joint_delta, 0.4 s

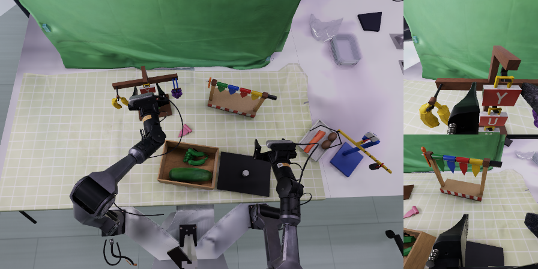R joints -17 45 -27 24 20 -34, 257 -313 192, 82 0 -57, 0 -100 1, 97. L joints -40 99 -62 -72 -51 54, 462 144 234, 97 17 -19, 17 -98 0, 73. Camera 22 1 1045, 30 -7 -95, -4 -100 6

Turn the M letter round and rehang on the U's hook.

R534539471450505565501 L484481516494488502501
